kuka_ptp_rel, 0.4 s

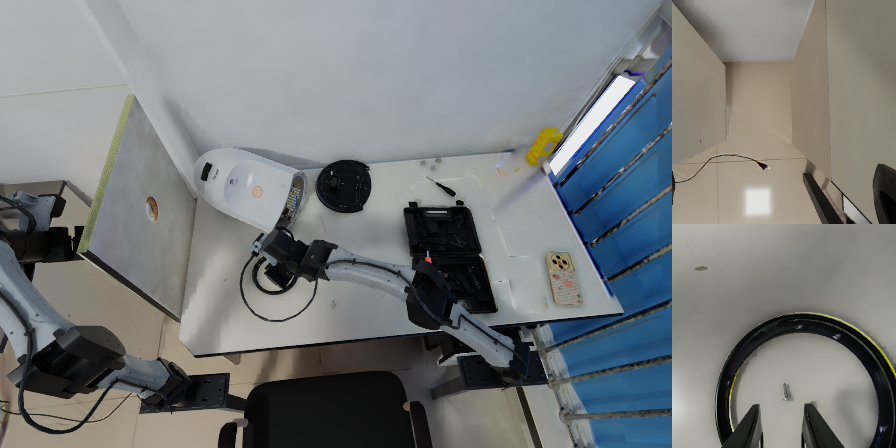R joints 63 148 136 -39 0 8, 290 180 69, 28 56 -78, 84 -54 -9, 21. L joints 42 90 110 -89 19 37, 273 567 300, 47 -1 -88, 0 -100 1, 98. Camera -102 15 956, 51 -2 -86, -6 -100 -1

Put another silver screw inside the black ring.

R: PTP_REL {A1 0.09, A2 -6.23, A3 -2.25, A4 -24.07, A5 -0.53, A6 15.87}
R: GRIP(22.1)
